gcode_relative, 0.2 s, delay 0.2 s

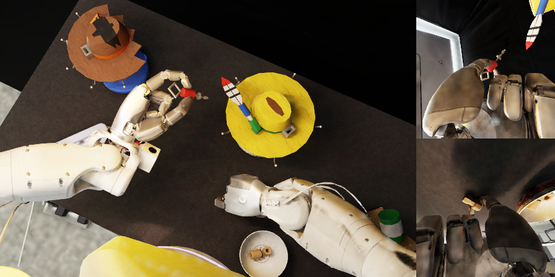R 315 -2 13, 2 9 -100, -1 -100 -9, 25, tips -42 -77 194, -40 -113 198, -22 -78 100, -2 -81 93, 16 -87 81. L 433 169 327, 55 -81 18, 83 55 -8, 12, tips -40 84 187, -39 110 193, -20 79 100, 0 81 94, 18 85 83. Camera 246 37 955, 20 10 -98, 45 -90 0

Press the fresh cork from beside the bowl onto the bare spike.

T1 G91 G1 X-1.9 Y2.2 Z32.9 A1.6 B-0.5 C0.5 S0.0
T2 G91 G1 X-6.6 Y-9.1 Z5.2 A-2.3 B7.2 C-11.0 S0.0
